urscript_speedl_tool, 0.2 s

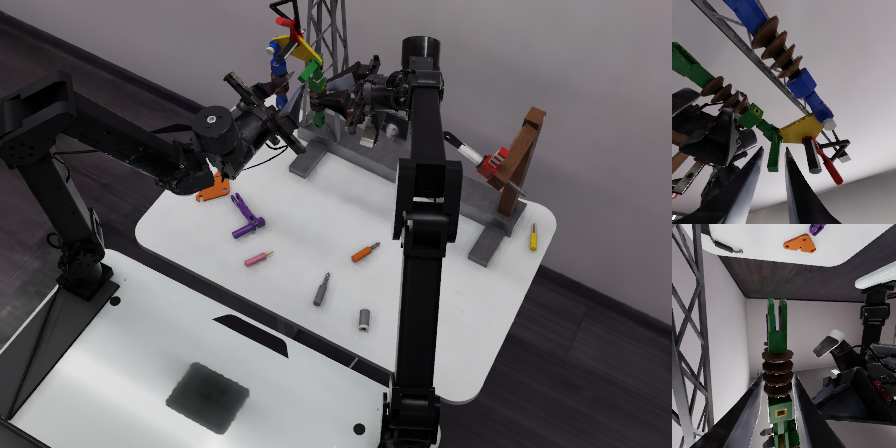R -21 958 945, -92 27 27, -28 -1 -96, 30. L -65 901 911, 56 -11 82, -67 -64 38, 25. Camera 1233, 0 82 57, 100 0 0

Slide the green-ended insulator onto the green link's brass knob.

speedl(in_tool([0.000, 0.000, 0.000, 0.01, 0.01, -0.01]), a=5) # right
rq_move(125) # right
speedl(in_tool([0.000, 0.000, 0.000, 0.00, 0.00, 0.00]), a=5) # left
rq_move(179) # left
